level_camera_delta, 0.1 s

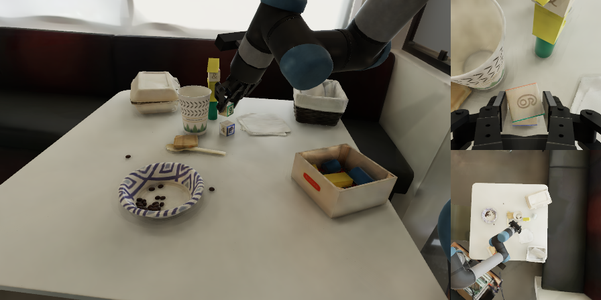R 15 270 666, -33 87 38, 75 0 66, 33. Camera 355, 2 52 85, 100 -3 0

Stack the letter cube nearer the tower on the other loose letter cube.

R501507497499508500467
